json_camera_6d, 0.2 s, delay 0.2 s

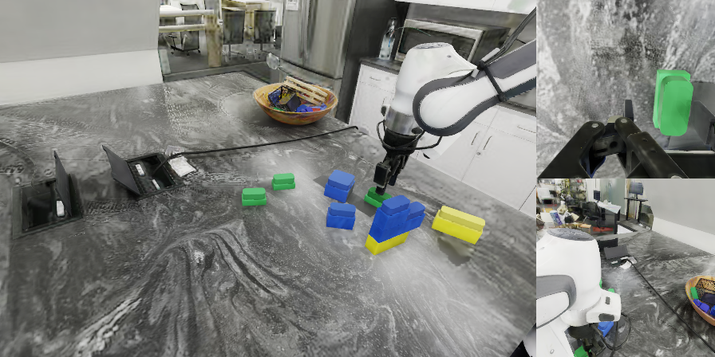R 310 21 767, -2 82 58, -71 40 -58, 56. Camera 499, 4 -82 -57
{"arm": {"position": [0.310, 0.021, 0.767], "rotation": [0.704, 0.419, -0.574, -0.710, 0.397, -0.581], "gripper": 0.056}}

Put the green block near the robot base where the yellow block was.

{"arm": {"position": [0.298, 0.024, 0.759], "rotation": [0.691, 0.435, -0.577, -0.722, 0.378, -0.580], "gripper": 0.056}}
